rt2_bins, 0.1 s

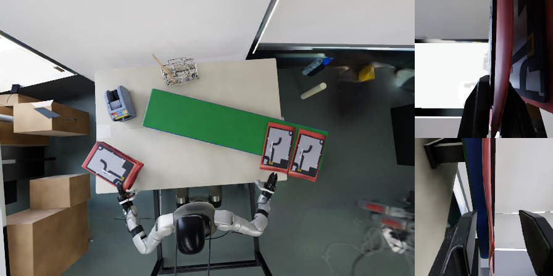R 153 -470 94, 89 -45 2, -3 -2 100, 40. L 179 417 144, 94 33 -1, -1 -1 -100, 7. Camera 338 -84 1199, 6 -1 -100, -8 -100 0

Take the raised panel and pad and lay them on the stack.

0 129 128 128 129 129 128 134 128 128 128 128 128 128 255
